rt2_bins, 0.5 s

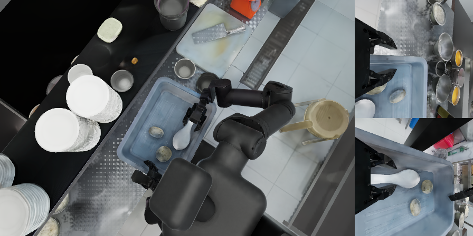R 153 -232 57, -6 60 -80, 100 10 0, 59. L 240 105 125, 57 5 -82, 10 -100 0, 71. Camera 149 -95 1260, 8 -12 -99, -83 -56 0

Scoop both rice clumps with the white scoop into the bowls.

0 129 128 122 130 128 128 111 129 128 123 129 127 127 81
